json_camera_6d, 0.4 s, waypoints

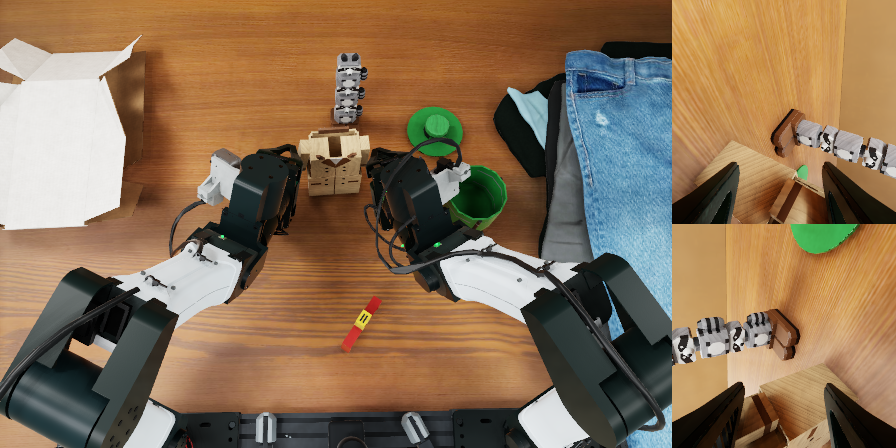R 68 -87 866, -24 -57 78, 19 76 62, 49. L -73 -91 859, 21 -58 79, 18 -77 -61, 50. Camera 866, 2 -32 -95
{"right": {"position": [0.068, -0.087, 0.866], "rotation": [0.952, -0.296, 0.076, 0.188, 0.763, 0.618], "gripper": 0.049}, "left": {"position": [-0.073, -0.091, 0.859], "rotation": [-0.962, -0.268, 0.060, 0.176, -0.770, -0.613], "gripper": 0.050}}

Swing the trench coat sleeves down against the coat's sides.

{"right": {"position": [0.052, -0.080, 0.865], "rotation": [0.929, -0.347, 0.129, 0.200, 0.764, 0.613], "gripper": 0.050}, "left": {"position": [-0.062, -0.082, 0.861], "rotation": [-0.944, -0.320, 0.079, 0.211, -0.770, -0.602], "gripper": 0.050}}
